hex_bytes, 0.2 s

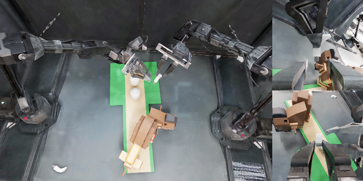R 106 651 389, -52 56 -64, -85 -28 44, 11. L 63 664 387, 84 29 -46, -21 -60 -77, 33. Camera 867, 1 90 44, 100 -1 0

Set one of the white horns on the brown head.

88771C84B9378ED867FFF7D982470182975885C76D
